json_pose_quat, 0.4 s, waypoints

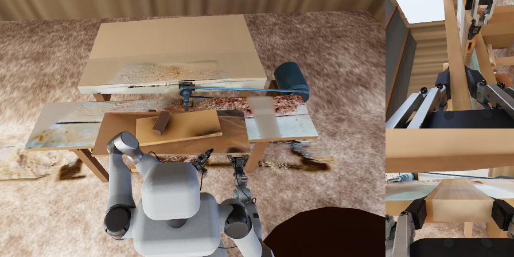R 484 -353 21, 99 -6 13, -6 -100 0, 80. L 430 -190 69, 67 -74 1, 1 0 -100, 21. Camera -177 -48 1177, 57 -3 -82, -5 -100 0
{"right": {"position": [0.484, -0.353, 0.021], "rotation": [0.022, 0.661, -0.020, 0.750], "gripper": 0.080}, "left": {"position": [0.430, -0.190, 0.069], "rotation": [0.257, -0.252, 0.657, -0.662], "gripper": 0.021}}

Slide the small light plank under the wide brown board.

{"right": {"position": [0.487, -0.336, 0.023], "rotation": [0.025, 0.657, -0.023, 0.753], "gripper": 0.039}, "left": {"rotation": [0.258, -0.248, 0.661, -0.659], "gripper": 0.000}}
